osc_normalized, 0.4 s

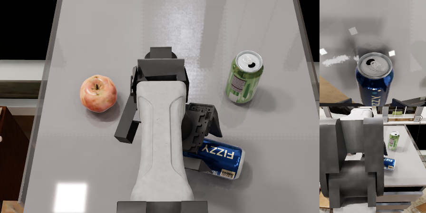R 451 -92 74, -1 -35 -94, 95 -29 9, 73. Camera 150 6 756, 50 1 -86, 1 -100 0

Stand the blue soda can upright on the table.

[0.008, 0.001, -0.101, 0.000, 0.015, 0.006, -0.97]
